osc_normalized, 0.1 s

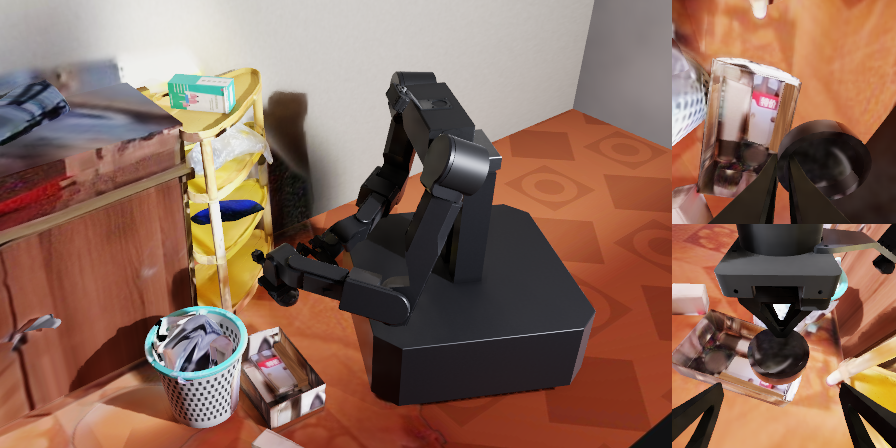R 458 21 292, 77 40 -49, 57 -78 25, 90. L 532 67 266, 7 -26 -96, -83 -56 9, 8. Base. Camera 611 1583 1538, -13 -82 -56, -99 16 0

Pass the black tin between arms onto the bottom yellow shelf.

[0.020, 0.015, -0.021, 0.008, 0.003, 0.007, -0.84, 0.000, 0.000, 0.000, 0.000, 0.000, 0.000, 1.00, 0.000, 0.000, 0.000]
